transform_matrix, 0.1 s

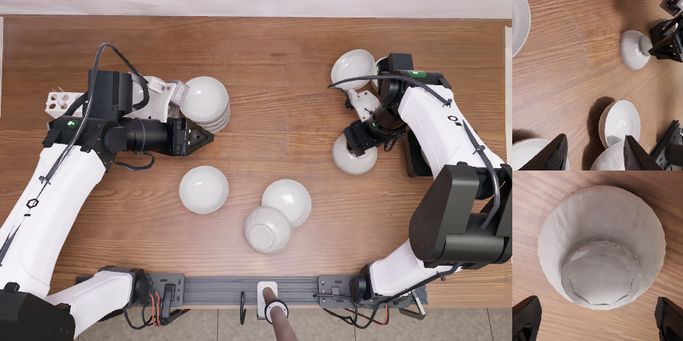R 333 -264 82, -1 0 -100, 41 -91 -1, 71. L 298 99 200, 24 -75 -62, -34 -66 67, 37. Camera 59 -4 785, 28 -1 -96, 1 -100 1
right matrix: 0.910 0.414 -0.011 0.333 0.414 -0.910 0.003 -0.264 -0.009 -0.007 -1.000 0.082; gripper: 0.071
left matrix: 0.910 -0.337 0.240 0.298 -0.047 -0.661 -0.749 0.099 0.411 0.670 -0.618 0.200; gripper: 0.037

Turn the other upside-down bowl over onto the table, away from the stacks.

right matrix: 0.909 0.416 0.000 0.335 0.416 -0.909 0.004 -0.264 0.002 -0.004 -1.000 0.070
left matrix: 0.910 -0.339 0.240 0.298 -0.048 -0.661 -0.749 0.099 0.412 0.670 -0.618 0.200; gripper: 0.038
